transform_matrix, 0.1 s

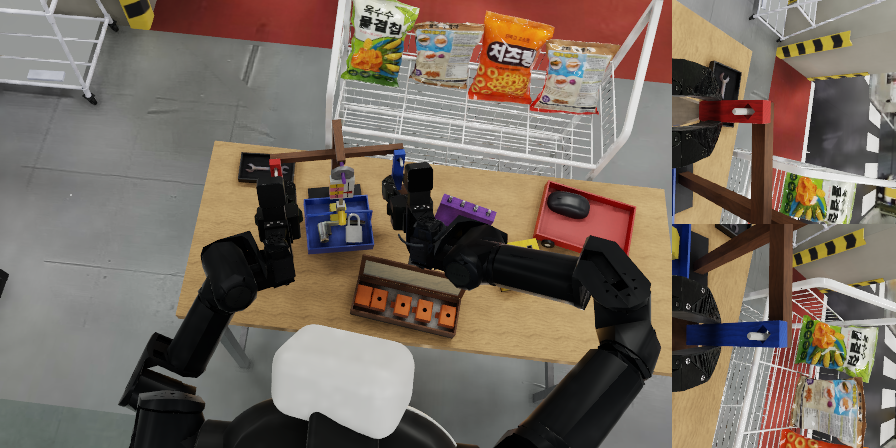R 604 -81 175, 80 18 -57, 21 -98 0, 22. L 552 171 202, 84 16 -52, 19 -98 1, 22. Camera -8 16 1328, 39 2 -92, 9 -100 2
right matrix: 0.557 0.215 0.802 0.604 0.122 -0.977 0.177 -0.081 0.822 -0.001 -0.570 0.175; gripper: 0.022
left matrix: 0.508 0.189 0.840 0.552 0.104 -0.982 0.158 0.171 0.855 0.007 -0.518 0.202; gripper: 0.022

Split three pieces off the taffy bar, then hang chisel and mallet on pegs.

right matrix: 0.526 0.215 0.823 0.607 0.113 -0.977 0.183 -0.081 0.843 -0.003 -0.538 0.172; gripper: 0.000
left matrix: 0.492 0.189 0.850 0.552 0.099 -0.982 0.161 0.171 0.865 0.005 -0.502 0.199; gripper: 0.000
